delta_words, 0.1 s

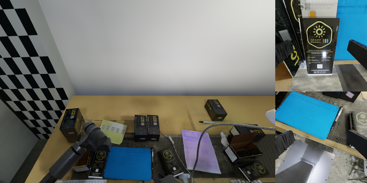R 85 809 216, -22 79 58, 93 0 37, 96. L -232 855 367, 0 100 0, 100 0 -6, 96. Base. Camera 953, 1 66 75, 100 -1 0

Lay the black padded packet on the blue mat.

R down 1 near 1 tipaway 0 open 1 L left 1 down 8 B500500500
